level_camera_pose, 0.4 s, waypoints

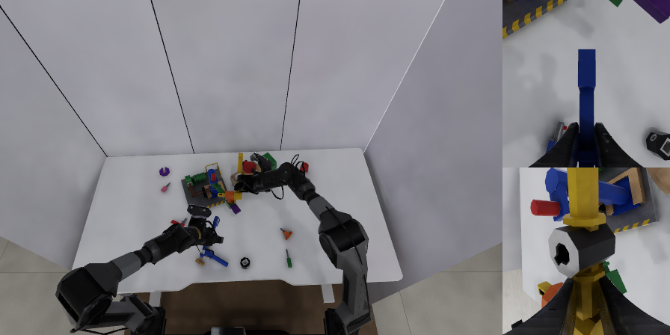R -44 870 502, -74 66 16, 67 73 11, 16. L -144 943 361, 27 88 38, 94 -16 -29, 11. Camera 1071, 0 83 56, 100 1 0
R489718376426566516567573511016 L464736340527588538594484471011

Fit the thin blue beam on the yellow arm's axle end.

R489718376426565516567573511000 L461722356501578563600503495000
